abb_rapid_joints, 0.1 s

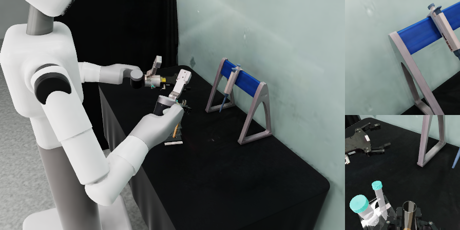R joints 15 31 -32 -111 42 42 4, 465 -13 160, 59 66 -46, 67 -72 -17, 18. L joints -12 35 26 -81 -14 -6 2, 597 222 136, 94 -31 -9, -32 -86 -40, 69. Camera 19 -960 803, 33 77 -55, 92 -39 0
T_ROB_R: MoveAbsJ [15.0,30.6,-31.9,-110.6,41.6,41.9,3.6], vmax, fine, tool0;
T_ROB_R: g_MoveTo 17.8;
T_ROB_L: MoveAbsJ [-12.4,35.4,25.9,-80.6,-14.5,-5.8,1.6], vmax, fine, tool0;
T_ROB_L: g_MoveTo 69.4;

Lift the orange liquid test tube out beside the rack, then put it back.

T_ROB_R: MoveAbsJ [11.4,33.3,-31.8,-115.2,38.1,35.9,3.0], vmax, fine, tool0;
T_ROB_R: g_MoveTo 11.3;
